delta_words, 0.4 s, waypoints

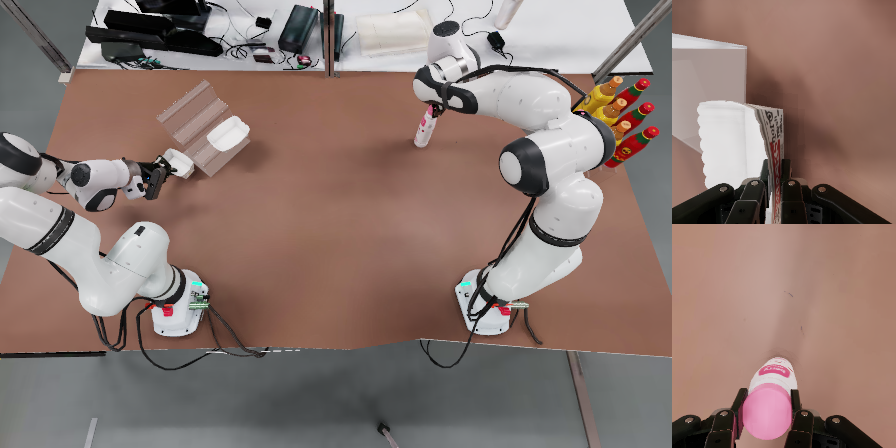R 364 1013 823, 21 98 3, 18 -1 -98, 39. L -623 1175 657, 34 81 49, -45 59 -67, 7. Camera 1213, 1 94 35, 100 -1 0

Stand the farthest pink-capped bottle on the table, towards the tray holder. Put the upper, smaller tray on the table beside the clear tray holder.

R right 1 up 20 near 1 tipaway 0 open 28 L right 7 down 7 away 8 ccw 1 open 1
